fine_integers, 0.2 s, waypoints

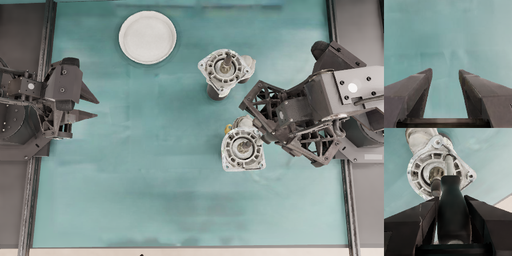R -73 -140 290, 0 0 -100, -63 -78 1, 22. L 2 220 172, 1 -57 -82, -100 1 -1, 24. Camera -164 13 799, 19 -2 -98, 1 -100 2
-7333,-14011,28968,29556,-10488,-49,2184,197,22035,17175,18703,-18932,5939,2449

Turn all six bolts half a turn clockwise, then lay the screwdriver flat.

-7037,-14138,28823,25947,-17599,87,0,198,22034,17180,18706,-18912,5956,2474
